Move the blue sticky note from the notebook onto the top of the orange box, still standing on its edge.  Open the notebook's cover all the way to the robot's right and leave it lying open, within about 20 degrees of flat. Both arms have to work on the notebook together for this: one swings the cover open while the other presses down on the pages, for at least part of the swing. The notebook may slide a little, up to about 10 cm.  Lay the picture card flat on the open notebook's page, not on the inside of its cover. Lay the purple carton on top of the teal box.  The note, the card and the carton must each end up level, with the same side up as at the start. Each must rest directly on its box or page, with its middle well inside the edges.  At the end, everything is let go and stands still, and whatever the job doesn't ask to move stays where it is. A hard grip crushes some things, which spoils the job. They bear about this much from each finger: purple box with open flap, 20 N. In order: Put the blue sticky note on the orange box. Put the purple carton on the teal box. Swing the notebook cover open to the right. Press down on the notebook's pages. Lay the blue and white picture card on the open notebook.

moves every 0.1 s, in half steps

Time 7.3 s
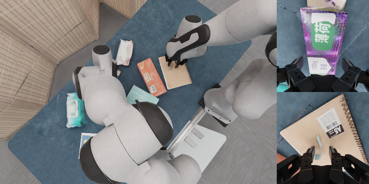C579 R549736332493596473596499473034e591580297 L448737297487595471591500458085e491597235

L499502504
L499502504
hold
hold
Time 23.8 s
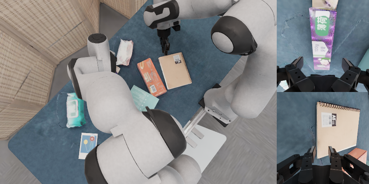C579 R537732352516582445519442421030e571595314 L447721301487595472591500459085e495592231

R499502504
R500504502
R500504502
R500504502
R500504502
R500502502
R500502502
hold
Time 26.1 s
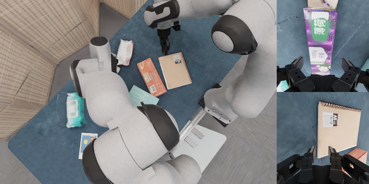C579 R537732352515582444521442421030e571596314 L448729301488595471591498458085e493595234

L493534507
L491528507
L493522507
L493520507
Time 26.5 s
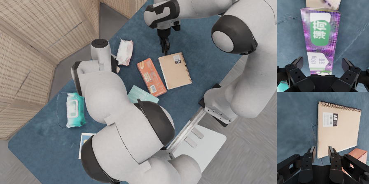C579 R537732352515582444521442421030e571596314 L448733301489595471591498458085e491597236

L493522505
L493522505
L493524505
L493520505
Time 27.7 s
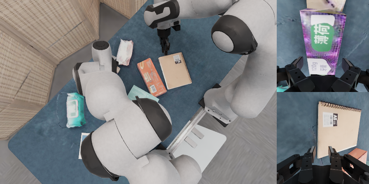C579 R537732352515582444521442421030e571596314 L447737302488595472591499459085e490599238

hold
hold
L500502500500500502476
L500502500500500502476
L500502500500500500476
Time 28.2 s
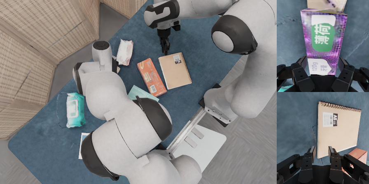C579 R537732352515582444521442421030e571596314 L447738302487595472591500459069e490599238

L500500500500500500491
hold
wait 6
L500500500500500500494
L500500500500500500494
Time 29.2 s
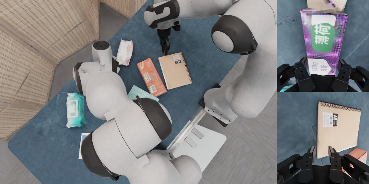C579 R537732352515582444521442421030e571596314 L447738302487595472591500459057e490599238

L500500500500500500494
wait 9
L500490500
L500480500
L500470500
L502462498
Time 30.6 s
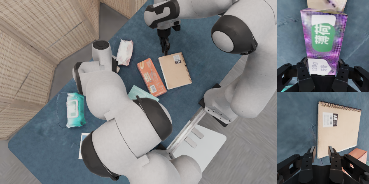C579 R537732352515582444521442421030e571596314 L447737303487595472591501459055e491599238

L503464494
L506466491
L508472489
L510476489
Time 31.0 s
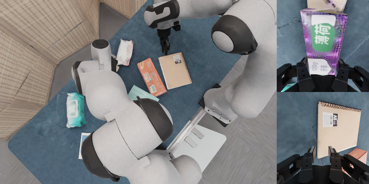C579 R537732352515582444521442421030e571596314 L446735303486595473591501459055e491599238

L510478489
L510478489
L510478489
L510478487
L510478487
L510480489
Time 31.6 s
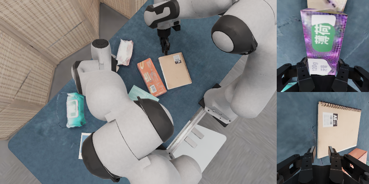C579 R537732352515582444521442421030e571596314 L446735303486595472591501459055e491599237

L509482491
L511484492
L511488492
L511490492
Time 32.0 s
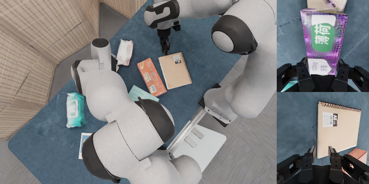C579 R537732352515582444521442421030e571596314 L446734303486595472591501459055e491598237

L511492492
L511492492
L511492492
L511492492
L511494494
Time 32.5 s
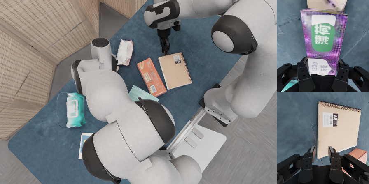C579 R537732352515582444521442421030e571596314 L446733303486595471591501458055e492598237

L509496495
L507500495
L505502497
L505502497
L505502497
L505502497
L505462497
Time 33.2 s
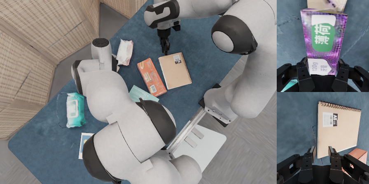C579 R537732352515582444521442421030e571596314 L447732302486595471591501458055e493597236

L505422497
L505386497
L504364499
L514372490502496498500
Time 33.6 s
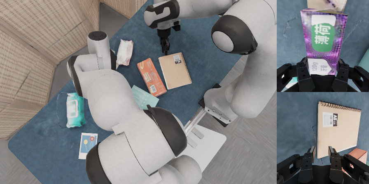C579 R537732352515582444521442421030e571596314 L447717302486595471591500458055e497591231

L525390482502494498500
L546426465502488498500
L564456452502482498500
L553482458502484498500
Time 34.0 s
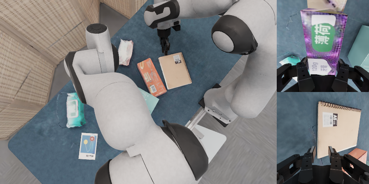C579 R537732352515582444521442421030e571595314 L453704299488595471593500462055e504585223

L560496453502482498500
L567504450502478500500
L568506452502478500500
L575504449502476502500
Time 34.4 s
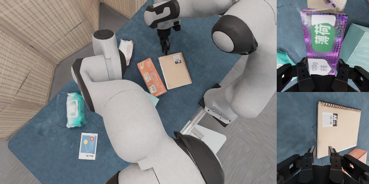C579 R537732352515582444521442421030e571595314 L462704292492595469595498470055e508582218

L579500448504474503500
L572498453506476503500
L575498451506476503500
L575498449506474503500
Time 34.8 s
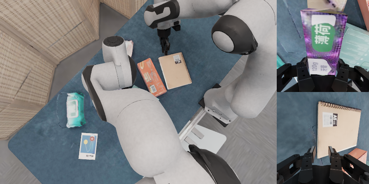C579 R537732352515582444521442421030e571595314 L473704284495594467598498480055e514579212

L570500453506476503500
L572500453506476503500
L575500451505476505500
L570500456505476505500
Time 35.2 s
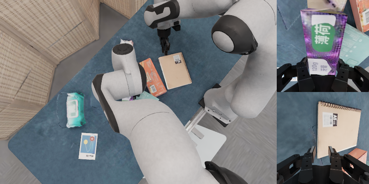C579 R537732352515582444521442421030e571595314 L485704276499594466600498491055e520577205

L572502455507476505500
L574504453507474505500
L563504459507478505500
L545520471507482505500
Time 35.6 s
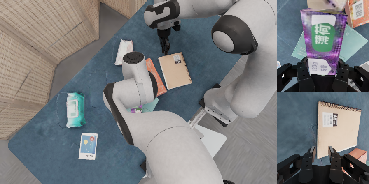C579 R537732352515582444521442421030e571595314 L495705269501594466600499500055e525576199

L529534482508486503500
L515542494506490503500
L508544501504492501500
L505532509504494501500
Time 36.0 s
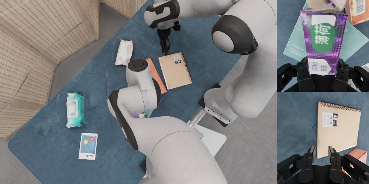C579 R537732352515582444521442421030e571595314 L498709266501595468600500503055e527576197

L504524515504494501500
L501518516502494500525
L501516516502494500525
L501516516502494500525
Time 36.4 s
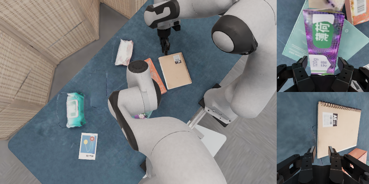C579 R537732352515582444521442421030e571595314 L498710266501595468600500503073e527576197

L501516516502494500513
L501516516
L501516516
L501516516
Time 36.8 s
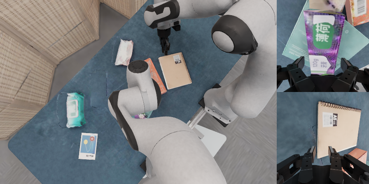C579 R537732352515582444521442421030e571595314 L498710266501595469600500504080e527576197

L502514514
L502512511
L501506508
L499500508
